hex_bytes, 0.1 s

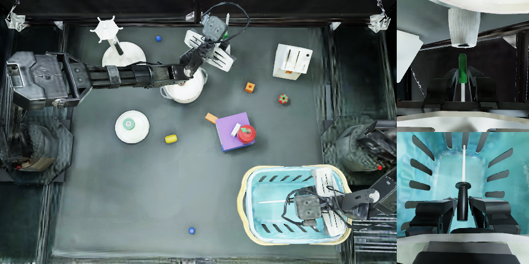R 267 759 -21, -41 91 -1, -14 -5 99, 15. L 80 747 439, 57 39 72, -79 1 61, 12. Camera 850, 0 98 21, 100 0 0

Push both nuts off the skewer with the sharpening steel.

7F3800817800800800FFF7F98047FB800800800FFF
